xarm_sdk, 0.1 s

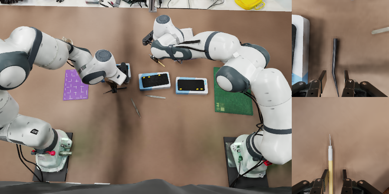R 551 -38 13, -2 0 -100, 75 -66 -1, 30. L 327 226 35, 0 0 -100, -97 -26 0, 37. Camera -150 25 1118, 36 1 -93, 3 -100 0
right.set_servo_cartesian([550.6, -38.0, 13.4, -179.3, 0.6, 48.8])
right.set_gripper_position(290)
left.set_servo_cartesian([327.5, 225.5, 35.3, -179.9, 0.2, -74.8])
left.set_gripper_position(357)

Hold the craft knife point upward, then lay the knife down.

right.set_servo_cartesian([554.3, -38.2, 13.4, -180.5, 0.4, 48.7])
left.set_servo_cartesian([327.4, 225.6, 35.3, -179.9, 0.2, -74.9])
left.set_gripper_position(353)
